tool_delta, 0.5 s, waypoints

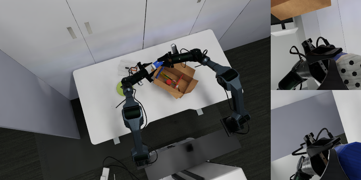R 158 1165 525, -96 26 -10, 27 94 -22, 41. L 113 1173 492, 74 30 60, -58 -18 80, 44. Camera 1455, 0 96 28, 100 0 0

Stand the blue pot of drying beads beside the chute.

R501500499500500500513 L498499501501499499456
